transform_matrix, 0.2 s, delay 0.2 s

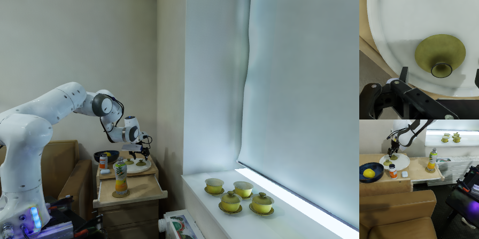R 772 292 79, 33 12 -93, -35 94 -1, 85. Camera -204 -847 558, 77 62 -13, 62 -78 -1
matrix: -0.875 -0.350 0.335 0.772 -0.329 0.937 0.118 0.292 -0.355 -0.007 -0.935 0.079; gripper: 0.085

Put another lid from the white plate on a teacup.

matrix: -0.875 -0.349 0.335 0.772 -0.329 0.937 0.117 0.291 -0.355 -0.008 -0.935 0.079; gripper: 0.045
